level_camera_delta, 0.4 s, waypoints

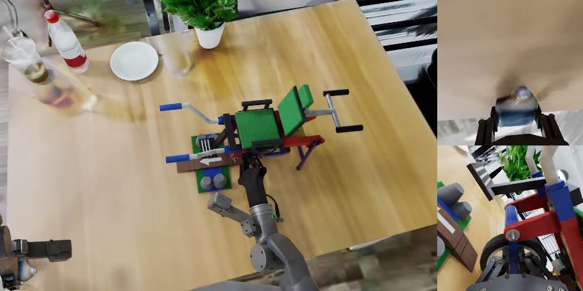R 73 803 352, -18 0 98, 49 -87 9, 11. L -480 859 77, -25 96 -8, 26 -1 -97, 50. Camera 878, 0 90 43, 100 0 0

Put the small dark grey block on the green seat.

R500500500500500500489 L501456502500500500460
